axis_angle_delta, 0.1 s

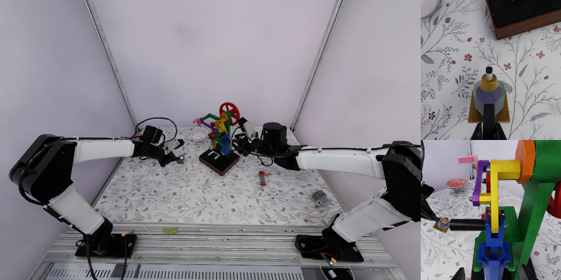R 346 -86 239, 65 71 -25, 74 -67 1, 46. L 358 207 106, 46 -43 -78, -81 -56 -17, 10. Camera -176 4 666, 77 2 -64, 1 -100 -2

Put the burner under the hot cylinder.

right position: 0.0 0.0 0.0; gripper: 4.7
left position: 2.1 -6.3 1.1; rotation: -0.87 -0.44 0.21 18.0; gripper: 0.0
